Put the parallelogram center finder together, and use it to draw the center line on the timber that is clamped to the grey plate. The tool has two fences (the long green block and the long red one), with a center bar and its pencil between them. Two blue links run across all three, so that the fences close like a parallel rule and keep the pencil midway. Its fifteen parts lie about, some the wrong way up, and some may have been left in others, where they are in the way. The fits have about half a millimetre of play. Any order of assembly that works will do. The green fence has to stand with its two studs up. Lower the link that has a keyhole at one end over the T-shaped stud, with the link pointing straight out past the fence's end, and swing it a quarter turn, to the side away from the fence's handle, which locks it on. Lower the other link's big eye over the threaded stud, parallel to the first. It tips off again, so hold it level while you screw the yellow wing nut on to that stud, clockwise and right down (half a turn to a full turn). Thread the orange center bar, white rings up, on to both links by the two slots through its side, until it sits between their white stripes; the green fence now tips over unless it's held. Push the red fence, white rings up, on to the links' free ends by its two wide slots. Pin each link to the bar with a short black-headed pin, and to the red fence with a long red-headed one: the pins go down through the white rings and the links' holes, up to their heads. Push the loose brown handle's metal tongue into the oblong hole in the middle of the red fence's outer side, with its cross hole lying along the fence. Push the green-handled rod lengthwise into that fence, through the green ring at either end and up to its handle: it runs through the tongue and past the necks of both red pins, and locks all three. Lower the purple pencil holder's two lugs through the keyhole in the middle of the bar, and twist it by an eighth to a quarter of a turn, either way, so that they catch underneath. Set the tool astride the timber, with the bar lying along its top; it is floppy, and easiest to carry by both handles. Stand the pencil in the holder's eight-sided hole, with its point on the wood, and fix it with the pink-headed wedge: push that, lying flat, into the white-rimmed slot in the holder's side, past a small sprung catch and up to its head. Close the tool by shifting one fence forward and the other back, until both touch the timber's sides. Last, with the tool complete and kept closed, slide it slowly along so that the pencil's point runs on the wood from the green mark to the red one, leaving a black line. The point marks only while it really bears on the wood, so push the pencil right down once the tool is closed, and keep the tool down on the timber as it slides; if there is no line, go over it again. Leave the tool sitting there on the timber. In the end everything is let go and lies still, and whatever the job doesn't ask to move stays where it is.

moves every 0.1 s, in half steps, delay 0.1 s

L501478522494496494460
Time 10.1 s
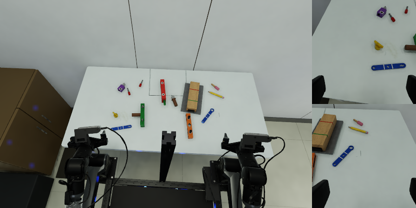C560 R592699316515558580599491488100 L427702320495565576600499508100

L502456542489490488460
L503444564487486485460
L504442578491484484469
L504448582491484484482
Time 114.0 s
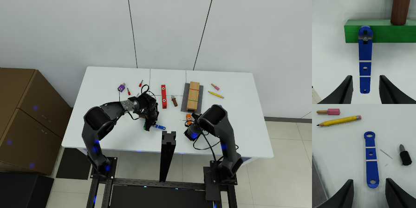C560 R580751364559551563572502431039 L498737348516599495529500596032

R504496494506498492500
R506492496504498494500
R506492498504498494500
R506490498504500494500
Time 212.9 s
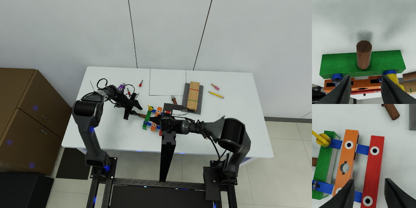C560 R513727351498586551599509489037 L477739367562578491527490596036

R607454519503484484500 L463514526535500520500
R605458521503484486500 L463514528535500520500
R605462521503482488500 L463516530535500522500
R603466519503482486500 L465516532533500522500
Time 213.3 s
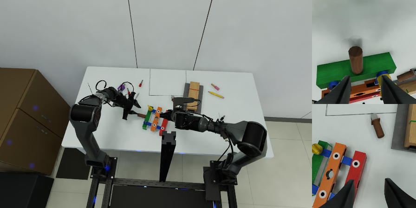C560 R525717355494584554600506502037 L474739369557582503529476593036

R599468517503476486500 L464516536537502524500
R597470517503472486500 L460516540543502528500
R572488509501482488500 L458516544546504532500
R550504498497492488500 L458516548546504534500
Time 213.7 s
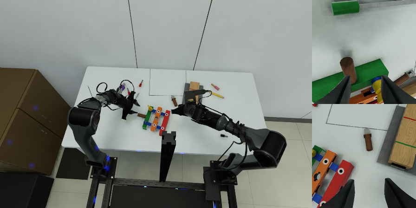C560 R537709360486581557598504518037 L472739372550585517534463586036

R534516490494502490500 L460516550546506534500
R530518491494504490500 L458516550546508536500
R532518490494506492500 L458516550544508538500
R532518490494508492500 L460514552544508538500
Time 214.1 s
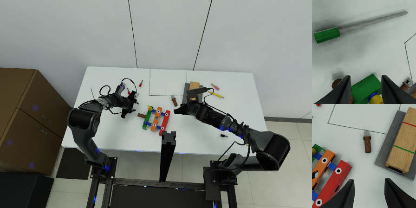C560 R538708360484581557597503522037 L470741377540586533544450575036

R526514493494506492500 L460512552544508538500
R518510495496504494500 L460514552542510540500
R512506495 L460516550540508542500
R506502498 L460518550538508542500
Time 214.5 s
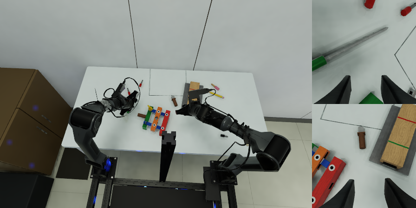C560 R541710359488582555598501520037 L468742384529582549558444560036

L460516548536508544500
L462514548534508546500
L464512544532508548500
L462512542530506549500
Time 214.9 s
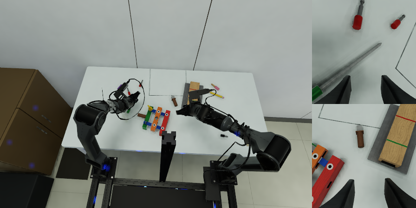C560 R542710359489583555598501520037 L465744390517578561572448546036

L462510540526504551500
L464506538524504551500
L467500532520500539500
L469498532520500539500
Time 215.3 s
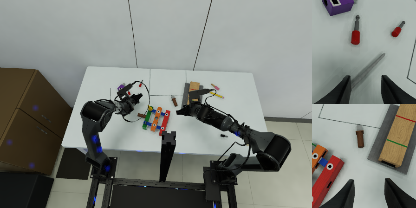C560 R542710359489583555598501520037 L463746393504573568584461537036

L469498532518500541500
L471496529516500537500
L469496528516498541500
L469496528516498547500
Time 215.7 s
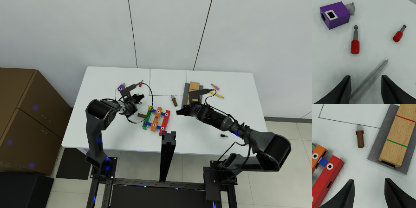C560 R542710359489583555598501520037 L463747396495569572591473533036

L469494526517498553500
L469492522515498557500
L471492517512496543500
L473490513509496528500
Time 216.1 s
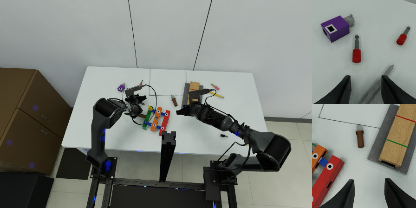C560 R542710359489583555598501520037 L462748398481563575595493530036

L473490511509496516500
L475490511509496512500
L475490511509496512500
L475490511509496512500
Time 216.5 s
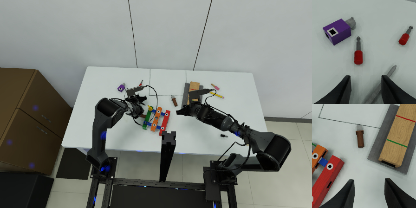C560 R542710359489583555598501520037 L461748398478562576595497530036

L479492511506496510500
L484494507504498508500
L492498504
L498498504
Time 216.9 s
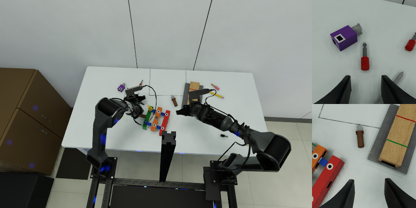C560 R542710359489583555598501520037 L458747399474559577595500532036

hold
hold
hold
hold
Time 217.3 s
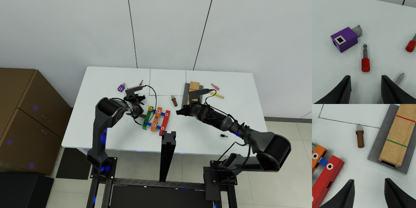C560 R542710359489583555598501520037 L458747400474558577595501531036

hold
L493512516
L487522531
L491520526
L493522524
L499522522
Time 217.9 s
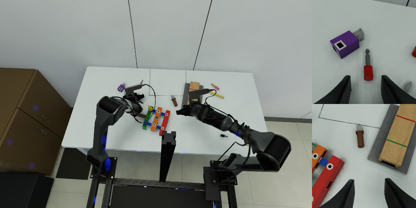C560 R542710359489583555598501520037 L456749404473557577595503532036

L501520520
L501518516
L501516514
L501516512
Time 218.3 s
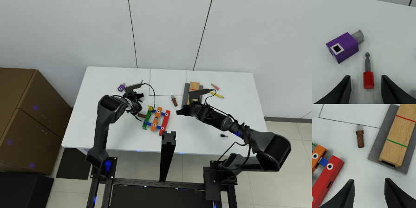C560 R542710359489583555598501520037 L455751407473557578595503532036

L501516512
L501516512
L504512506
L504510506
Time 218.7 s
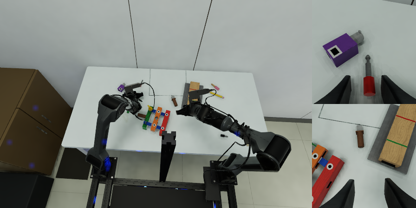C560 R542710359489583555598501520037 L454753410473557578595503532036

L504510506
L504508504500500494495
L504508500498500494495
L504506498
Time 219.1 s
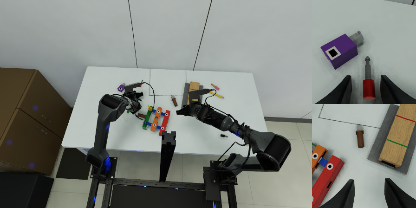C560 R542710359489583555598501520037 L454754411473557578595502532034

L504506498
L506504498
L506504498
L504502498500500496494
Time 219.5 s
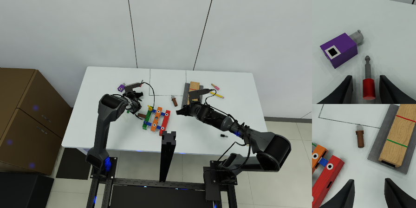C560 R542710359489583555598501520037 L454754411473558577595502531032

L502500500500500498494
L502500500
hold
hold
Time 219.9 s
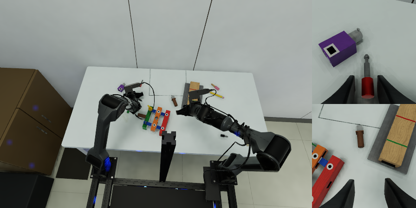C560 R542710359489583555598501520037 L454755411474558577595500532027

hold
L500500500500500500473
L500500500500500500473
L500500500500500500487
L500500500500500500487
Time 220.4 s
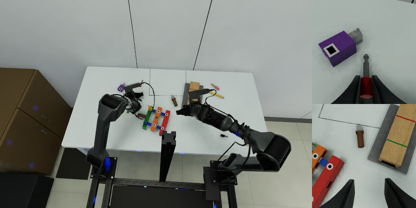C560 R542710359489583555598501520037 L454755411474558577595500532013

L500500500500500500488
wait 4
L502476500
L502452498
L502448498501498486490
L500456496503494472490
L502472490502492462490
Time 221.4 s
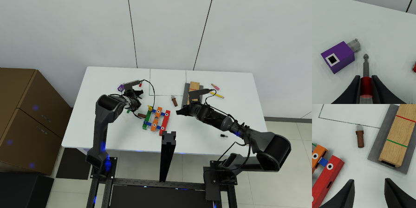C560 R542710359489583555598501520037 L455748411477558578595496531013

L503480484502492458490
L509484482500492456490
L513484479498494454490
L519484477496494454490
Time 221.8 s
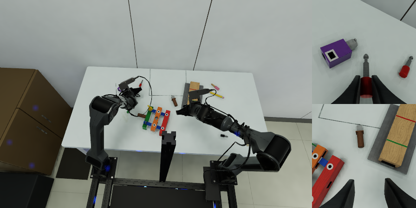C560 R542710359489583555598501520037 L457744409487562577590474536013

L521486475494494454490
L525486473492494456490
L529488471490494456490
L530488466488494457490
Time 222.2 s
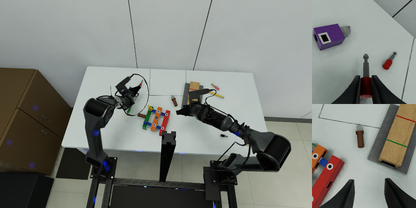C560 R542710359489583555598501520037 L461742406501566575579453540013

L532488464486494457490
L536486462484492457490
L540486462480492459490
L544486460478494461490
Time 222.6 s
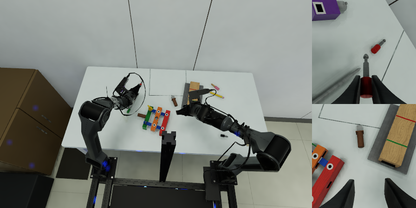C560 R542710359489583555598501520037 L467739401515569571563439547013

L548486456476494461490
L554484455474494459490
L558482453474494461490
L560480455472492461490
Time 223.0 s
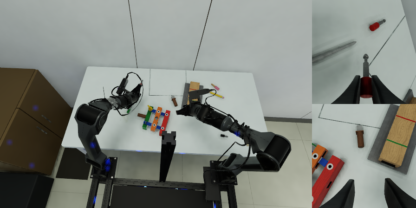C560 R542710359489583555598501520037 L475737394527574562548434558013

L564476457472492461490
L566474455468492463490
L566472455468494465490
L568474453464496470490
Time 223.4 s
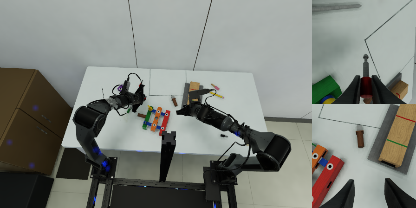C560 R542710359489583555598501520037 L485733387540576551531436571013

L568474451465498472490
L570474449463498476490
L572474448461498478490
L572474448459496482490
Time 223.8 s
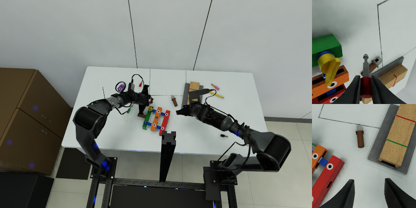C560 R542710359489583555598501520037 L496729380551578536520448583013

L572478446455496484490
L568488447453496490490
L564492449454496494490
L544498462466496498490
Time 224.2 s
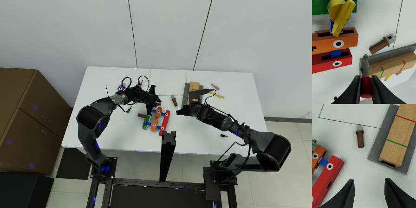C560 R542710359489583555598501520037 L507725373557580520514467593013

L537502468468496500490
L533506472470496501490
L533506472470496503490
L525512475470494505490
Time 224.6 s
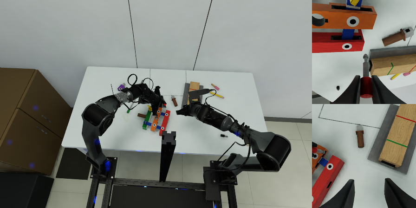C560 R542710359489583555598501520037 L513724369557582508511483598013

L519516479472494507490
L513518483474494507490
L509514486480496505490
L506516490488498503490
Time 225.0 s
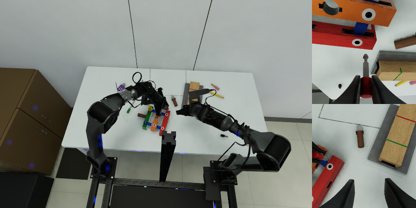C560 R542710359489583555598501520037 L516726367555584499507497600013

L506516492494500502490
L504520494
L504518494
L504512494
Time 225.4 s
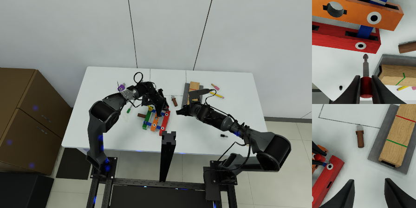C560 R542710359489583555598501520037 L517728366553584496507500600013

L504510494
L504508494
L504508494
L504508494
L502508494
L502504496
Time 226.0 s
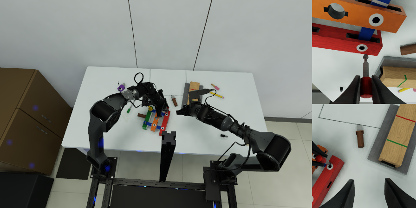C560 R542710359489583555598501520037 L517729366553585496507501600013

hold
hold
hold
hold
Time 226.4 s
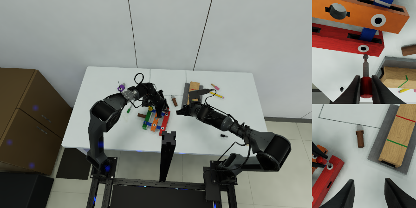C560 R542710359489583555598501520037 L517730365553585496507501600013

hold
L498504498500500500509
L496510494
L496510494
L498508498
L500506500
